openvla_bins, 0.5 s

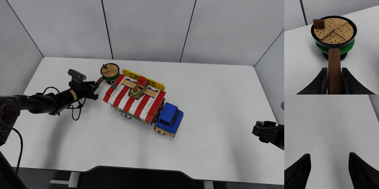R 351 90 468, 15 -12 98, 97 20 -12, 47. L -214 -44 768, 44 -36 82, 86 42 -28, 17. Camera 695, 0 -56 -83

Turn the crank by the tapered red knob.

128 128 128 128 128 128 124 129 131 132 128 128 128 0
